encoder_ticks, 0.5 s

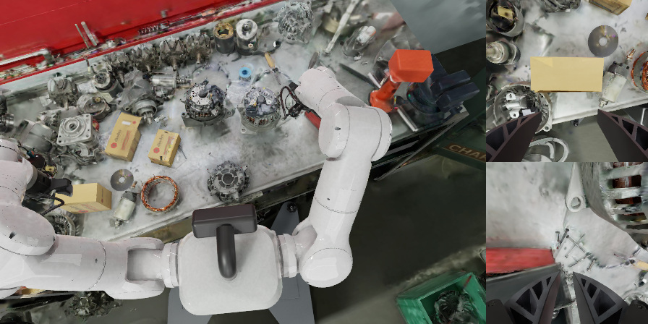R joints 48 -79 -93 -93 40 -15 21, 526 -291 149, 34 -6 -94, 73 64 23, 14. L joints 92 68 -46 -107 -112 42 -41, 236 495 233, 0 0 -100, 3 -100 0, 70. Camera -48 -31 1150, 35 -2 -94, -9 -100 -1
2596,1151,991,993,2500,1875,2288,14,3098,2816,1521,828,778,2527,1587,70

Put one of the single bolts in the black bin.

2462,1148,995,1001,2494,1963,2186,14,3098,2816,1521,828,778,2527,1587,71
